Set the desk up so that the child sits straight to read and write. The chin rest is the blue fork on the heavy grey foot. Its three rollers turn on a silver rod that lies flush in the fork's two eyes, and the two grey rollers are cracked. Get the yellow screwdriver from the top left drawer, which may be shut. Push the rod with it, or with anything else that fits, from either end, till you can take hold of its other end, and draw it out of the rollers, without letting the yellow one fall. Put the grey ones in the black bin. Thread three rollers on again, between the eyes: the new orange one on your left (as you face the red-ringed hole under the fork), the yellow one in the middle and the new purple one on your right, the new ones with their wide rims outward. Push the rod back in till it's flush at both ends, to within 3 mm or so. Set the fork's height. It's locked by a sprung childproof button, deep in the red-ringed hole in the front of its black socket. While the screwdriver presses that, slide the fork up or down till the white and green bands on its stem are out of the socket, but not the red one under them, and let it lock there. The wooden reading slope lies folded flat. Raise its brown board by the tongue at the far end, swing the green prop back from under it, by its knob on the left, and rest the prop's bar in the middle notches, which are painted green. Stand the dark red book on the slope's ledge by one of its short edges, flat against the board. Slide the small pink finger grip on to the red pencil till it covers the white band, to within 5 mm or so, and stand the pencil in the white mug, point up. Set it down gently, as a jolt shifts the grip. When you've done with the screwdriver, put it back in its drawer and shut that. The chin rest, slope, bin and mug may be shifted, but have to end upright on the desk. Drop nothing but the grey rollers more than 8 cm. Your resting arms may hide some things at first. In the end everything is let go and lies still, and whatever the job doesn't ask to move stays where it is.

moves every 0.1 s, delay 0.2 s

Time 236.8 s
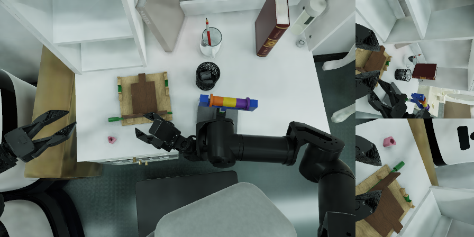C579 R464732288426554541547497588047e594677252 L423688288574530560562500422036e397655167

R484521473503489511500e496518477
R491515483501494507500
R492514489501496505500
R485510489502494507500
R486515487501494505500
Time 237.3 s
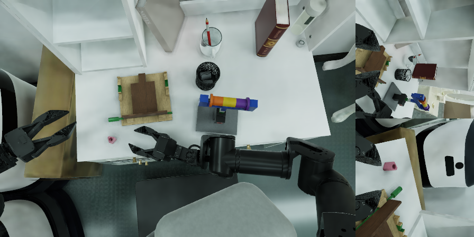C579 R457739278413539531533499594047e594682245 L423688288574530560562500422036e397655167

R494511493500497503500
R494508499
R492508501
R490505501
R493505501
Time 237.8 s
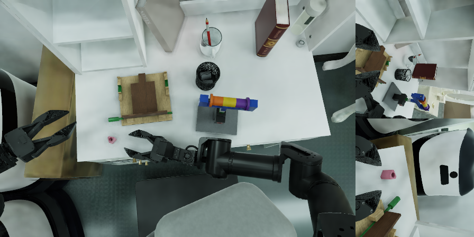C579 R451744275409532525527500596047e588685243 L423688288574530560562500422036e397655167

R494503501
R495503501
R495502501500500501500
R495503501
R495503502
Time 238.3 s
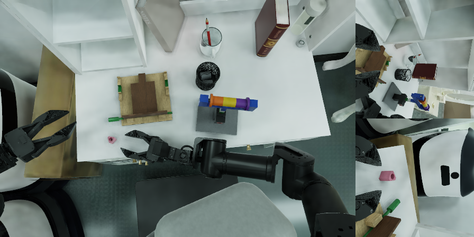C579 R448746275409532525526500596047e584686242 L423688288574530560562500422036e397655167

R497501502
hold
hold
hold
hold
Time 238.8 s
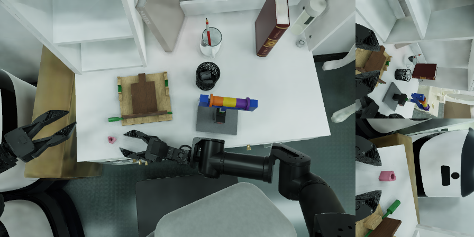C579 R447747276409532525527500596047e580687242 L423688288574530560562500422036e397655167

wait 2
R490503501500497500500
R483506503500494500500
R483505506501495500500
R492503506
R493503504
R492503503
R491502503
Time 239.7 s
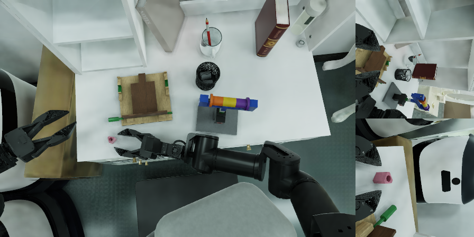C579 R441749276407532519520500598047e574687243 L423688288574530560562500422036e397655167

R493502503
R495502502
R495502502
R495502502
R495501501
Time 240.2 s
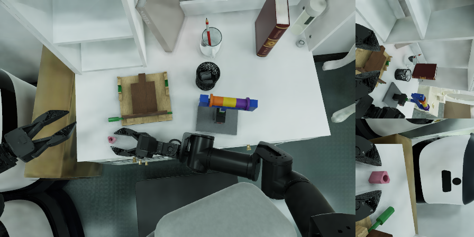C579 R437750277407531519520499598047e569687243 L423688288574530560562500422036e397655167

R497501501
hold
hold
hold
hold
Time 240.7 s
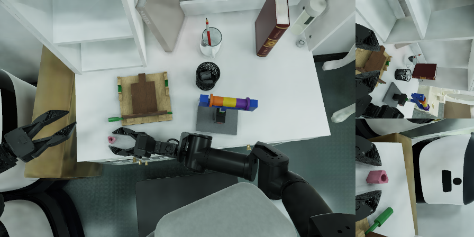C579 R435751278407532519520499598047e567687242 L423688288575530560562500422036e397655167

R500500500500500500460
R500500500500500500460
R500500500500500500462
R500500500500500500477
R500500500500500500477
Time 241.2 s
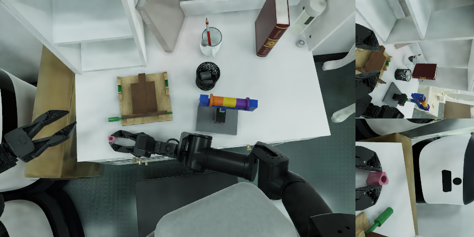C579 R435751278407532519520499598025e568687243 L423688288574530560562500422036e397655167

R500500500500500500477
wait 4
R500477501
R501453502499501500490
R508447512498503498490
R516458519497506494490
R522471524496508492490e522490511
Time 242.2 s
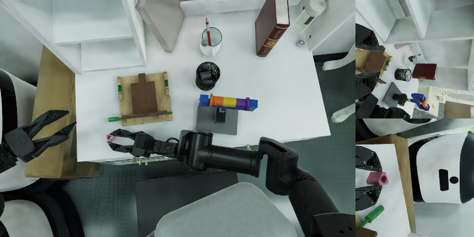C579 R436741278408534520522501598025e574685246 L423688288574530560562500422036e397655167

R521476523496508493490e516492507
R522480524496508493490
R523482523496508493490
R523481525497508493490
R523483524497508493490
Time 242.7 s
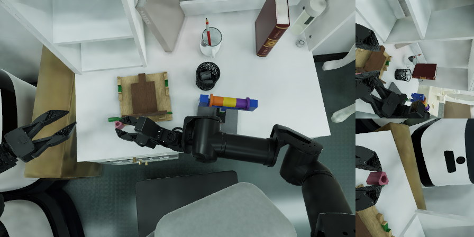C579 R448730289418550529536504593025e583679253 L423688288574530560562500422036e397655167

R524483525497508494490
R524484524497508494490
R525485524498508494490
R524485523498507494490e502496504
R526487524498507494490e502496503
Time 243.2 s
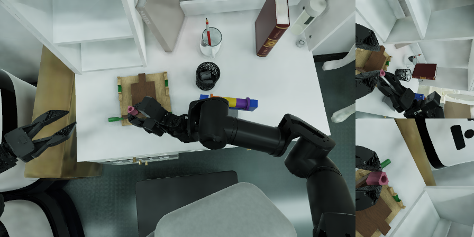C579 R461722302432563538551504586025e586674258 L423688288574530560562500422036e397655167

R524486523499507496490
R525488523499506496490
R527489524499507496490
R527489525499507496490
R527490523499506496490
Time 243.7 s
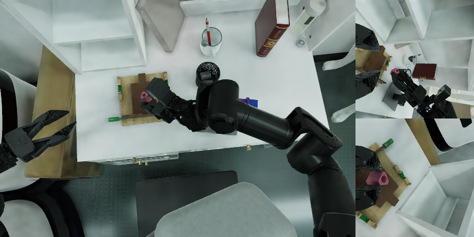C579 R473718312442570542560501580025e587672260 L423688288574530560562500422036e397655167

R527490525500506496490
R527490525500506497490
R527491524500506497490
R528492525500506497490e503496502
R526492525500505498490e503496502
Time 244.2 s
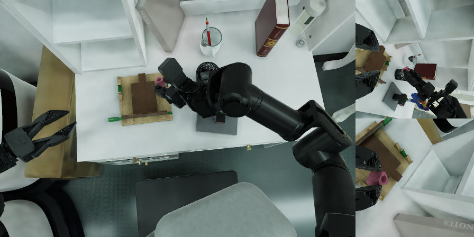C579 R486713324452574547569498573025e590668263 L423688288574530560562500422036e397655167

R525492525500505499490
R527493525501505498490
R527492526501505498490
R525493526501505499490
R525493528501505499490
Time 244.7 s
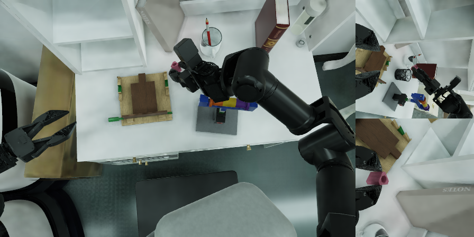C579 R499710337459576551575496566025e592665264 L423688288575530560562500422036e397655167

R525494528502504499490
R524493529502504500490
R523495528502504500490
R522495529502504500490
R521496529502504501490
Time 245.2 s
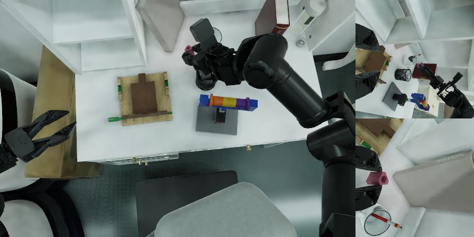C579 R512707352464574556580494560025e595660267 L423688288575530560562500422036e397655167

R521496530502504501490e500496503
R520497530502503501490e497496503
R516495531502503503490
R515495532502503503490
R515497532502503503490
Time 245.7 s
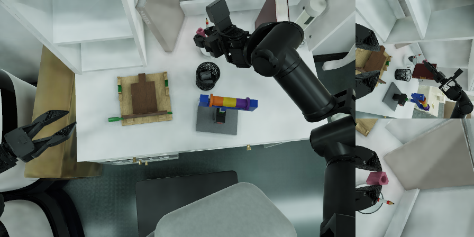C579 R520706366465571561583494555025e596657268 L423688288574530560562500422036e397655167

R514498531501503503490
R514498531501503502490
R508497519
R504503516501502501490
R502507519
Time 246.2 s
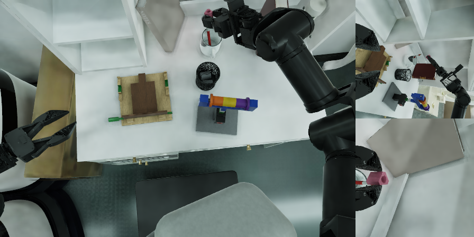C579 R527704382464568564586498551025e593652272 L423688288574530560562500422036e397655167

R504508518500501501490
R501507513
R499509508
R497510505
R498507504
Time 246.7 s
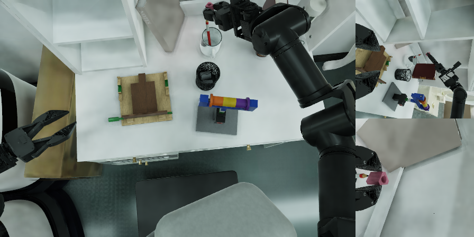C579 R528707390463566566587499549025e587650274 L423688288574530560562500422036e397655167

R499505503
R499504503
R499504503
R499504503
R498504503
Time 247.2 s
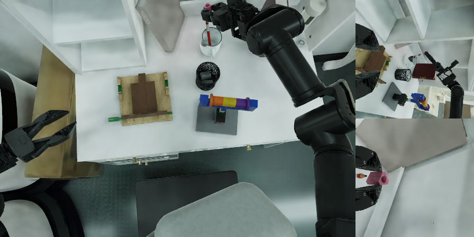C579 R527711392463566565587499549025e583650274 L423688288574530560562500422036e397655167

R499502502
hold
hold
hold
hold
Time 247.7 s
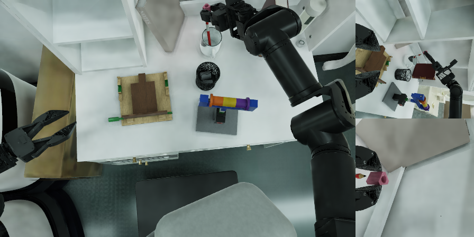C579 R526712393464566565587499549025e582650275 L423688288574530560562500422036e397655167

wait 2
R499501499
R499503497
R499505496
R500505496500501501490
R499504497
R499504496
R499505496
R500504497
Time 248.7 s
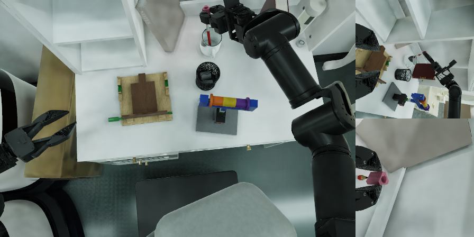C579 R525714391464566566587499549025e583652274 L423688288574530560562500422036e397655167

R500504498
R501504498
R502506498
R502505498
R501504497501500501490
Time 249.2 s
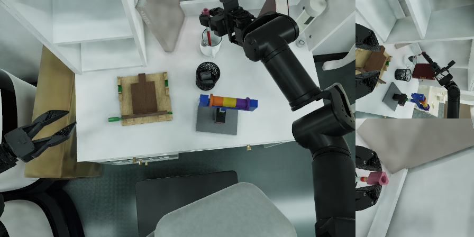C579 R526716390464566566587499549025e584653273 L423688288574530559562500422036e397655167

R502504497
R502506496
R501503498
R501502497501500501490
R502502496503500502490
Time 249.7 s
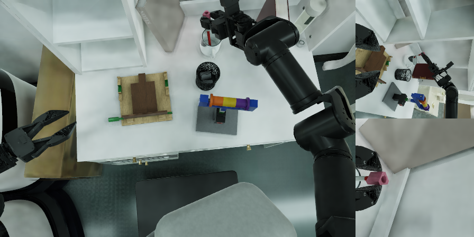C579 R526718389463565567587499549025e586656271 L423688288574530560562500422036e397655167

R503505494502500502490
R502505495
R501502497501500501490
R502501496503501502490
R503504494502501502490
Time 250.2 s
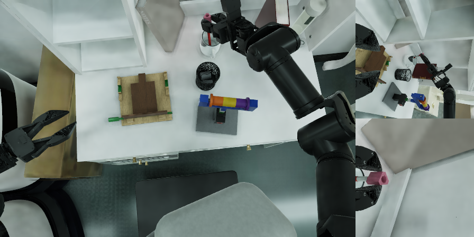C579 R527718388461561569587499550025e589659269 L423688288574530560562500422036e397655167

R502505495
R501503498
R501503498
R502505497501500501490
R502504498
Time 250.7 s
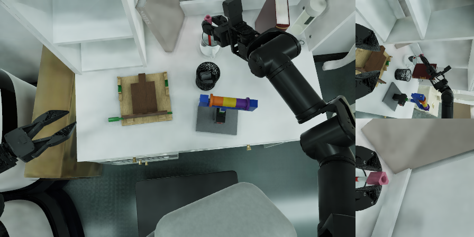C579 R528720386461559570587499549025e591661267 L423688288575530559562500422036e397655167

R502506498
R501505499
R501507498
R500507497
R500508497
